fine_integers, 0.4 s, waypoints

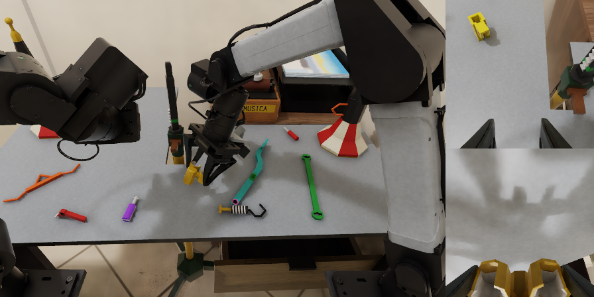R 235 22 47, -29 37 -89, -79 -61 0, 60. L 253 171 153, 78 6 -63, 8 -100 1, 34. Camera -166 -14 465, 75 -2 -66, -1 -100 3
23480,2216,4712,-25669,12682,6347,5962,25319,17063,15299,-28085,-1283,-13477,3373

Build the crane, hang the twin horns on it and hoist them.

23755,3192,3150,-25342,13065,6647,1902,25299,17045,15272,-28106,-1271,-13459,3438
